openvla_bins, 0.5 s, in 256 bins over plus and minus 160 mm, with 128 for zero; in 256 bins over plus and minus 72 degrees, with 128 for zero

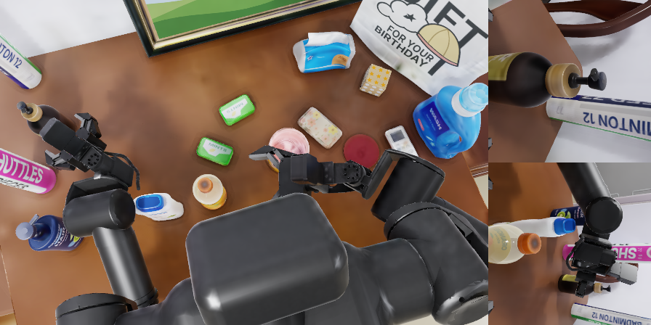R 9 41 837, -91 7 41, 2 -98 20, 95. L -417 -65 970, -70 -39 59, 58 -80 16, 97. Camera 1060, 0 -21 -98

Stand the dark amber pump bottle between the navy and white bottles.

128 128 128 128 128 128 229 98 112 151 128 128 128 233
